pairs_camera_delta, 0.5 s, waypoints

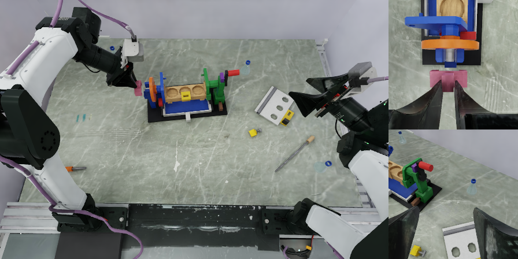R 296 -114 579, -62 -72 30, 78 -57 24, 68. L -191 -149 680, 68 21 70, 13 91 -39, 14. Camera 720, 0 -39 -92

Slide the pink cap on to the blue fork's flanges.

R: position x=+0 y=+0 z=+0 rotation rx=-0.1 ry=+0.0 rz=+0.1 grip=+1 | L: position x=+6 y=-2 z=-3 rotation rx=+0.3 ry=+0.0 rz=-0.1 grip=-14
